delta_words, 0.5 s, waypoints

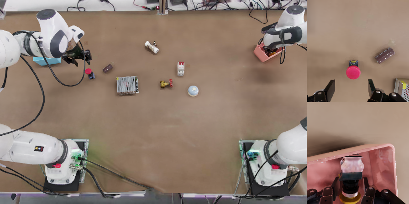R 734 1010 692, 24 97 0, 93 -23 30, 45. L -403 880 540, 1 100 0, 99 -1 16, 60. Camera 1031, -2 94 33, 100 2 0

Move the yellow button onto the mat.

R tipaway 0 close 1 L left 1 up 4 near 2 tipaway 0 open 1
